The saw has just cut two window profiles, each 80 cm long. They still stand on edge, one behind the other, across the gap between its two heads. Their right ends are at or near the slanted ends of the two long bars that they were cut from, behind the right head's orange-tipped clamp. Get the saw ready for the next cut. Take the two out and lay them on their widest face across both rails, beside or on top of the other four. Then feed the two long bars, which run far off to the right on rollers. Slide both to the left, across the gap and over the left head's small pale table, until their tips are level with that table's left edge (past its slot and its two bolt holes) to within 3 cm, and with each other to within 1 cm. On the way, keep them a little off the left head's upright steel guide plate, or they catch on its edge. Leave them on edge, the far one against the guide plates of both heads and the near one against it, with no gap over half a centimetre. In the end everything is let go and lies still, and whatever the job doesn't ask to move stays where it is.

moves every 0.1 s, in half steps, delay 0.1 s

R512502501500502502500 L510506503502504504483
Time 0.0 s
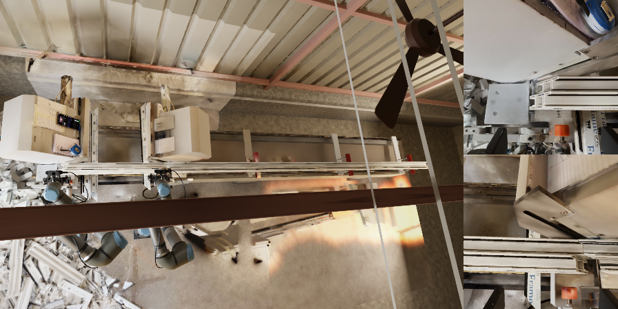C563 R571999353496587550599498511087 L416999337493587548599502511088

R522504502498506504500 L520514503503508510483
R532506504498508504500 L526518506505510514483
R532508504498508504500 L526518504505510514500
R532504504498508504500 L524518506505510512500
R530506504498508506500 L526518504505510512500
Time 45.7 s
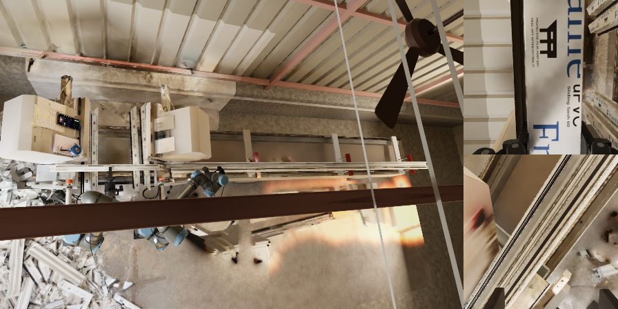C563 R667999364485594531561534429087 L489999368491500600500600500046

L499468488496500496490
L499468488494500494490
L499470488496500494490
L497470486496500496490
L497470488496500496490
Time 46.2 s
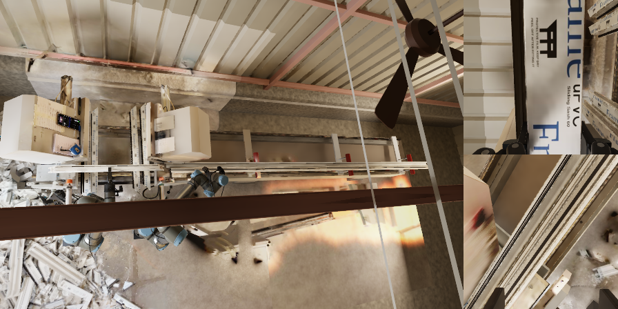C563 R667999364485594531561534429087 L489999365491504600504600496046

L499470488494500496490
L501480492
L501480492498498496490
L499478492496498494490
L499468490497500490490
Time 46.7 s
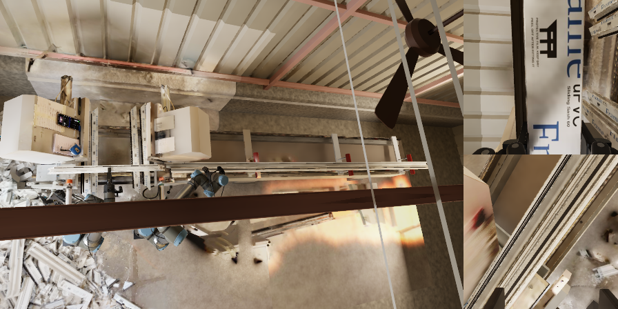C563 R667999364485594531561534429087 L489999364491507599507600494046

L499468488495500490490
L499468490497500492490
L499468490495498492490
L499470490495500492490
L499470490495500490490
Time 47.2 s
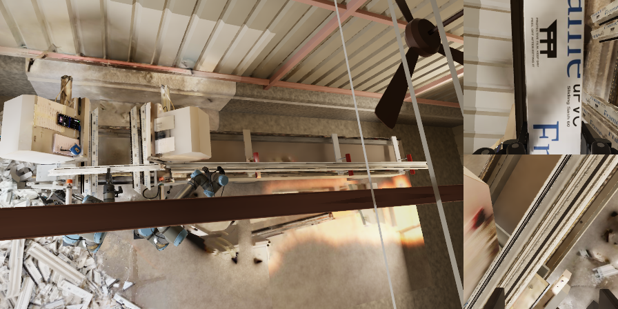C563 R667999364485594531561534429087 L488999361491511599514598490046

L499468490497500490490
L499468492495498490490
L501468492495498490490
L501466492495498490490
L501466492495498490490
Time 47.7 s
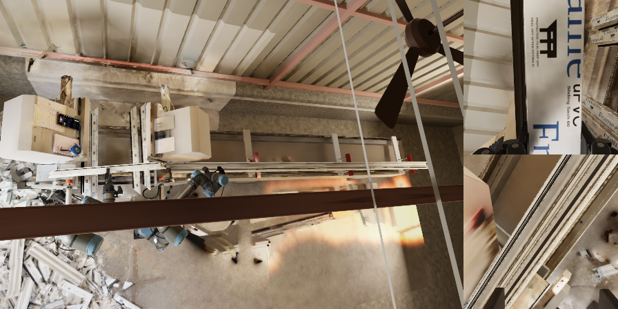C563 R667999364485594531561534429087 L488999359491517598523596486046

L501466492495498490490
L500466494495498488490
L500478496497498492490
L502476498495496492490
L502476500492496493490
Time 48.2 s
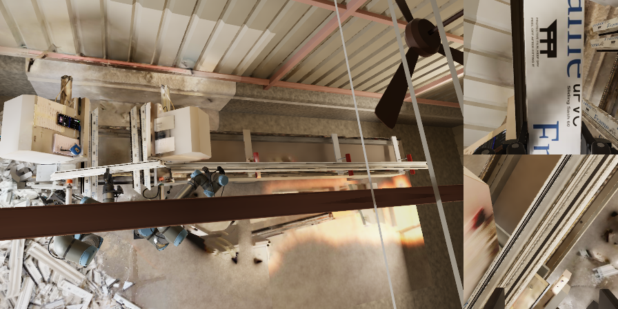C563 R667999364485594531561534429087 L488999358491521597530594482046

L502464500493494489490
L502466500493494489490
L502466498493494489490
L502468498493494489490
L504470504489492491490
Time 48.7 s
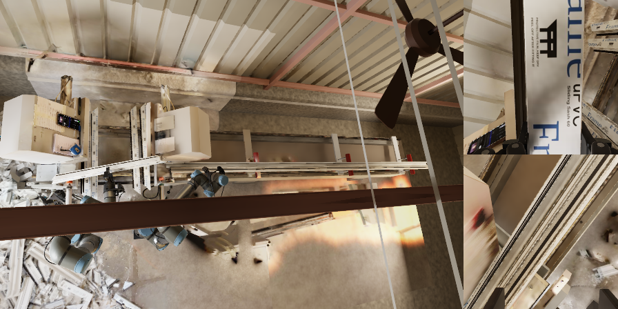C563 R667999364485594531561534429087 L489999358489528595538590478046

L507470511487488489490
L507470513485486491490
L505472510487486491490
L507478515483484491490
L510482521481482489490
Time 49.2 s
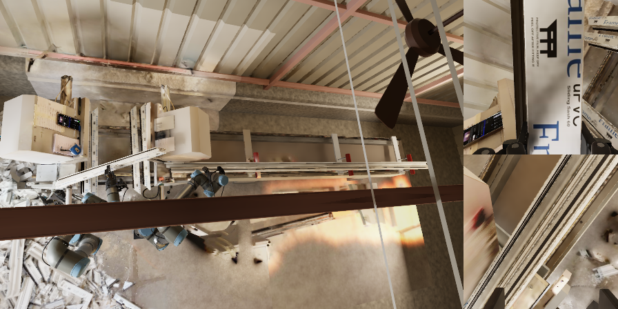C563 R667999364485594531561534429087 L490999360482540590548583472046

L510486521481482491490
L510494523481480491490
L510502525479478490490
L510504523483480491490
L510508521483482491490
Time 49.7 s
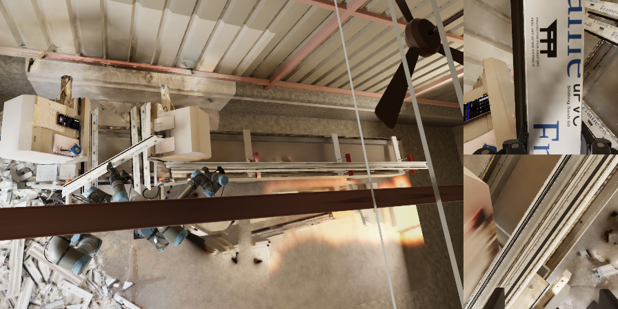C563 R667999364485594531561534429087 L492999366472556578560574468046

L510514521485482489490
L512518525481480489490
L505514516488488493490
L505514514490490493490
L505518514491490491490
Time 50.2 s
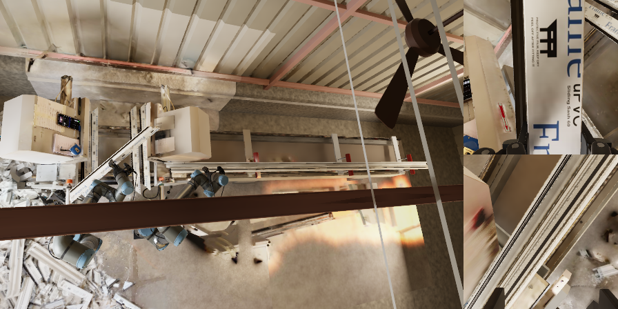C563 R667999364485594531561534429087 L494999370468566568568566468046

L508524521487484489490
L506524521487486491490
L505524518489486491490
L505526518491488491490
L505526518491488491490
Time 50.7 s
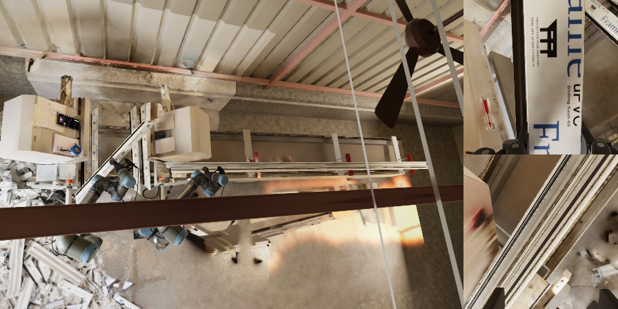C563 R667999364485594531561534429087 L496999373466574558576558470046

L505528518491488491490
L505526516491488491490
L503518510494492494490
R512504505500504500500 L501518510494494496490
R521508508500506500500 L501520512494494496490
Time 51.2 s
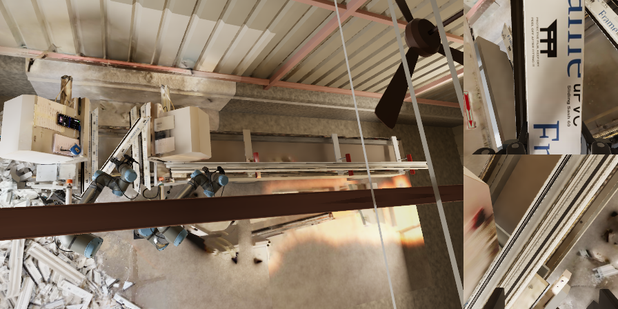C563 R667999364485594531561534428087 L497999377467580551582551473046

R531510510500510500500 L501528516492490493490
R531508510500508500500 L503526516494490494490
R533508513500508498500 L501528514494490494490
R531508512500508498500 L503526514494492494490
R529508510500508498500 L501524514494492494490
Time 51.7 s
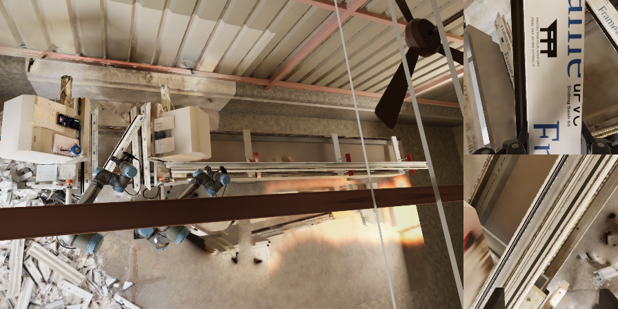C563 R674999367487594532557533425087 L497999380468584544586546477046

R527508508500508500500 L503524514494492494490
R527508508500506498500 L501528514494492494490
R527508510500508498500 L503530514494492494490
R529508510500508498500 L503530516494492494490
R529508510500508500500 L503528516494492494490
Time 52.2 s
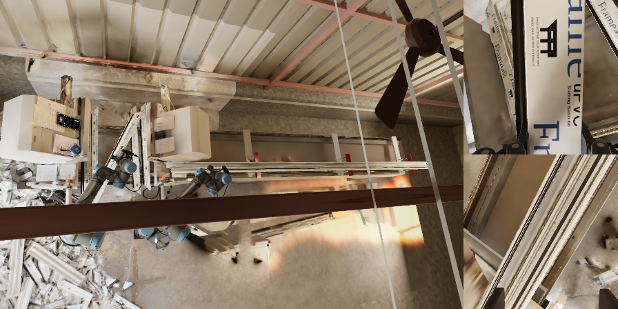C563 R680999369490594533552533421087 L498999383470587539590540480046

R529508510500506500500 L501530516494492494490
R527508510500506500500 L501528514494492494490
R525508508500506498500 L501526514496492494490
R523508508500506498500 L503524514496494494490
R525506508500506498500 L503526514496494494490
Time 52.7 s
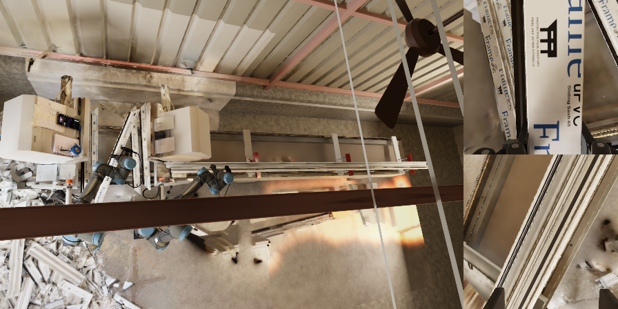C563 R685999371492594533549532419087 L498999386472590534593535485046

R527508510500508500500 L505528516494494494490
R527508508500508500500 L503530516496492494490
R527508510500508500500 L503530516496492496490
R527506508500506498500 L503530516496492496490
R527508510500506498500 L503530516494494494490
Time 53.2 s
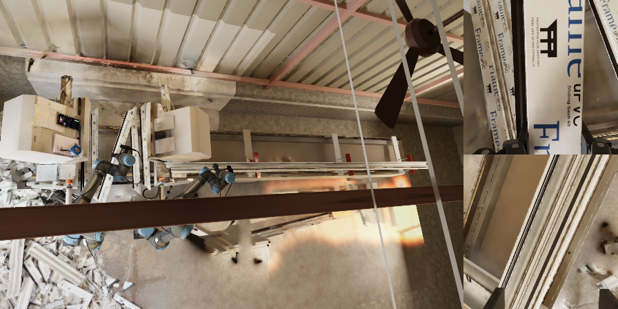C563 R691999374494594533545532416087 L499999390474592529595530489046

R527508508500506498500 L503528514494494494490
R518506505 L501518510496496496490
R518504505500506500500 L503518510498496498490
R519506507500506500500 L503522512498496496490
R527508510500508498500 L507528517496494496490
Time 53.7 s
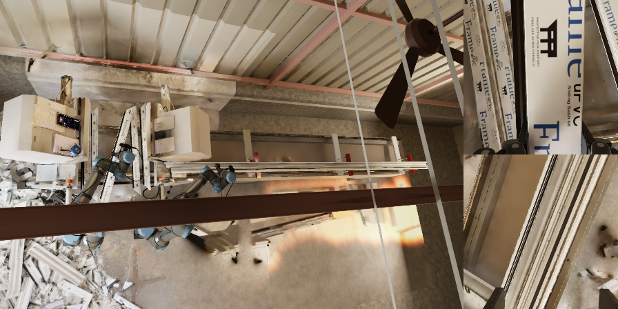C563 R695999375496594533542532415087 L500999392476594526596527491046

R527508508500506498500 L505528518496494494490
R527508508500506498500 L505528516494494496490
R527508508500506500500 L505528516496494494490
R527508510500508500500 L507528517494494496490
R527508510500508500500 L505528516496494494490
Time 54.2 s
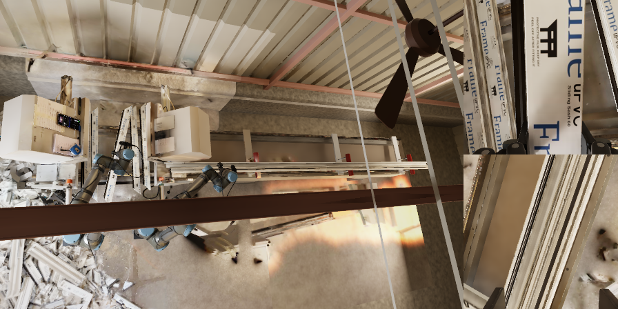C563 R701999377499594534537532413087 L501999396480595522598522496046

R518506505 L503520510
R518506505500504498500 L503520510498496498490
R522506506500504498500 L505522512496496498490
R527508508500506498500 L509528517496496496490
R527508508500508500500 L509528517496496496490
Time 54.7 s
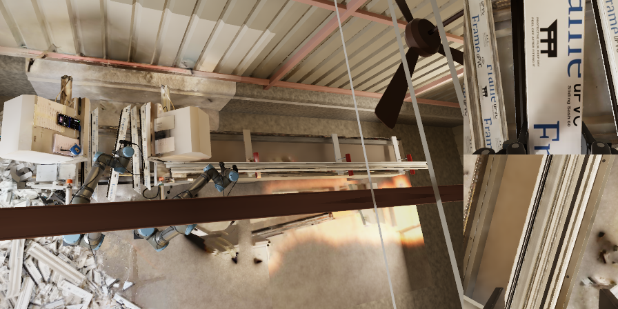C563 R706999379501594534534531411087 L502999399482597519598519498046

R527508510500508500500 L507528517496496496490
R527508510500508498500 L507528519494494496490
R527508508500506498500 L507528517494494494490
R527508508500506498500 L509528517496494496490
R520506505 L503518510
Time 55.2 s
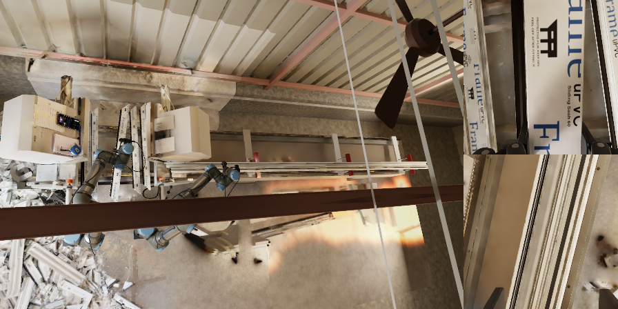C563 R712999381504594534530531410087 L504999403485598515599515502046

R518506505500506500500 L505518512498498498490
R520506505500506500500 L507520513496498496490
R527508508500508500500 L509528517494496496490
R527508508500506498500 L509528517496496496490
R527508508500506498500 L509528517496496496490
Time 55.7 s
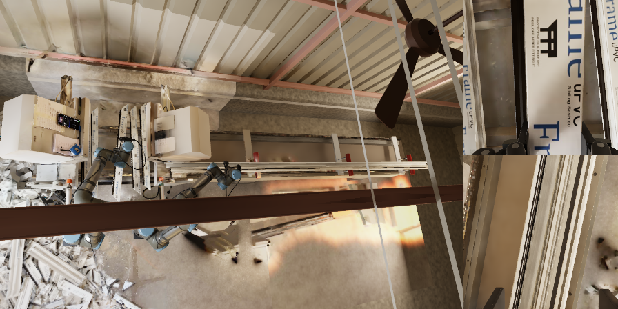C563 R716999382505594533526531409087 L506999405487598512599513504046

R527508510500506498500 L509528517496496496490
R527508510500508500500 L509526517496496496490
R527508508500508500500 L509528517496496496490
R518506503 L505518510
R518506503500504500500 L505518510496498498490
